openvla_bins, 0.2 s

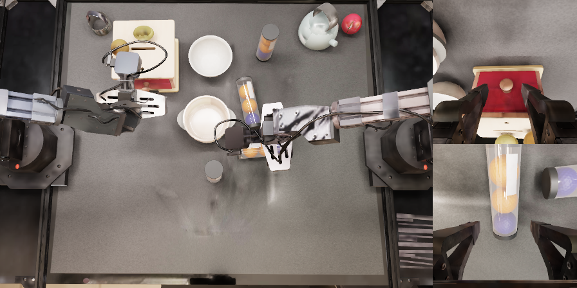R 144 2 893, 9 18 98, -9 -98 18, 63. L -177 -112 887, 7 -34 94, -100 -5 5, 45. Camera 943, 0 -18 -98

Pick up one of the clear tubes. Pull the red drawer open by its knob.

128 128 128 128 128 128 253 128 127 131 133 124 123 178
